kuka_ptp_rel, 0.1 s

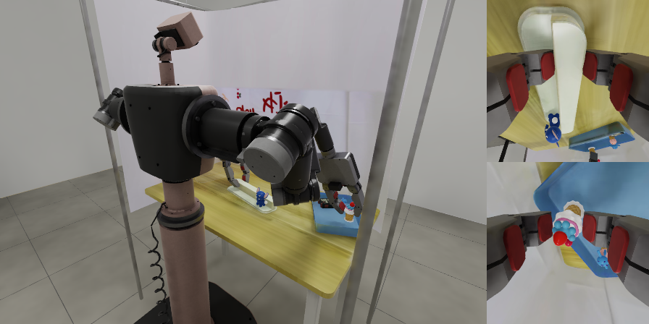R joints -62 101 -128 112 -24 -133 27, 462 -441 77, 33 -29 -90, 17 95 -25, 38. L joints -136 -106 128 -73 -33 101 -128, 450 105 32, 1 -35 -94, 97 -23 10, 37. Camera -414 -637 572, 72 61 -34, 64 -76 0

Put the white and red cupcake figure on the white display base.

R: PTP_REL {A1 -0.20, A2 -0.04, A3 -0.01, A4 0.00, A5 -0.02, A6 0.13, A7 0.02}
R: GRIP(37.5)
L: GRIP(36.3)
